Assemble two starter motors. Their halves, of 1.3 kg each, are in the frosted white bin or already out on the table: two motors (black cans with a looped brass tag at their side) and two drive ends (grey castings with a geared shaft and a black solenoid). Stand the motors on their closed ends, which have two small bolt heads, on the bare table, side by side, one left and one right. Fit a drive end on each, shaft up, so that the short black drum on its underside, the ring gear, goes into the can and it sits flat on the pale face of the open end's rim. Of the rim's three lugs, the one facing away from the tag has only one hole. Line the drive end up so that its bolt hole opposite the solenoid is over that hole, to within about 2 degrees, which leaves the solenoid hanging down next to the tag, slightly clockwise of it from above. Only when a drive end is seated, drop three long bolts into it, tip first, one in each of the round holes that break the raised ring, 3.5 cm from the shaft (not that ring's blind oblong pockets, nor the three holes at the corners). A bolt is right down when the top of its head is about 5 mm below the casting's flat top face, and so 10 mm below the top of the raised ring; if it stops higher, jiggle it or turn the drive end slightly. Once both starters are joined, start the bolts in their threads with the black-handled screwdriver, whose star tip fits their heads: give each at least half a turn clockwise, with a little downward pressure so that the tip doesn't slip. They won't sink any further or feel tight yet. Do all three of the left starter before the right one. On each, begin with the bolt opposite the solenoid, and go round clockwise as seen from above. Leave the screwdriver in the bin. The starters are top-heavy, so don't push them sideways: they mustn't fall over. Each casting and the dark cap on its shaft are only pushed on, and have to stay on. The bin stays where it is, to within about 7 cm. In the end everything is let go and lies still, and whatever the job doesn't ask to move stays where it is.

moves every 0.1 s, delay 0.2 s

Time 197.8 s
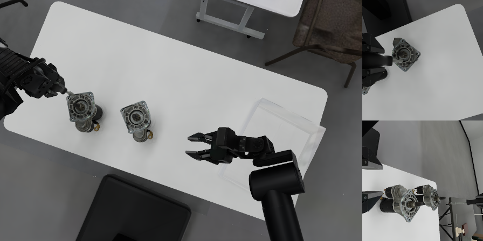C584 R503719253414550505516517597035e557674166 L412698292500600500563500578023e352619236

L507497492502452498490
L508497491502452497490
L509497491502452497490
L509497490501449496490
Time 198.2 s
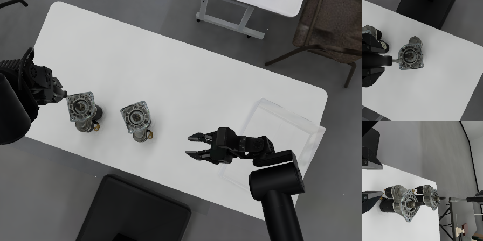C584 R503719253414550505516517597035e557674166 L413697288502600503484497599023e361616239

L506496489501442496490e515469484
L504493491501435496490e512458474
L499488499502441499490e508461475
L494486502502430500490e502460470
